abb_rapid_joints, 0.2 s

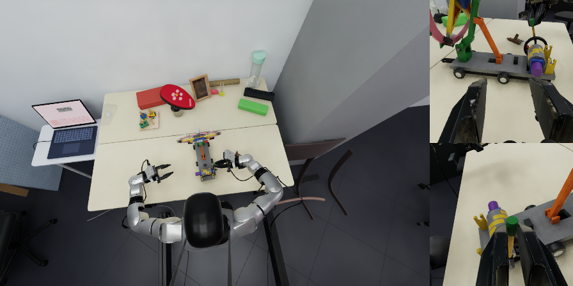R joints -56 -65 68 9 74 -1 56, 280 -53 110, 4 96 -29, 96 -12 -25, 9. L joints -25 64 -20 27 -58 -15 -81, 276 184 121, 33 -93 -15, -94 -33 1, 38. Camera 45 -41 994, 38 -2 -93, -9 -100 -2
T_ROB_R: MoveAbsJ [-56.0,-64.9,67.8,9.0,74.1,-0.6,56.0], vmax, fine, tool0;
T_ROB_R: g_MoveTo 8.9;
T_ROB_L: MoveAbsJ [-24.9,63.6,-20.4,27.1,-58.5,-14.7,-80.7], vmax, fine, tool0;
T_ROB_L: g_MoveTo 37.5;

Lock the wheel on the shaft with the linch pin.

T_ROB_R: MoveAbsJ [-58.5,-63.2,68.3,12.5,76.7,4.9,58.6], vmax, fine, tool0;
T_ROB_R: g_MoveTo 0.0;
T_ROB_L: g_MoveTo 38.1;
